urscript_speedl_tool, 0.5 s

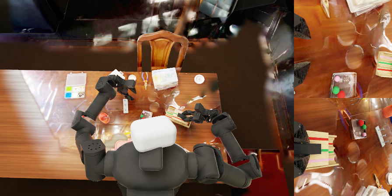R 241 1267 334, -68 70 21, 39 10 92, 22. L -105 1258 485, 48 87 -12, -24 0 -97, 44. Camera 1345, -1 94 35, 100 1 0

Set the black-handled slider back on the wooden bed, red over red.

speedl(in_tool([0.007, 0.001, 0.012, 0.00, 0.00, 0.00]), a=5) # right
rq_move(255) # right
speedl(in_tool([0.000, 0.000, 0.000, 0.00, 0.00, 0.00]), a=5) # left
rq_move(132) # left
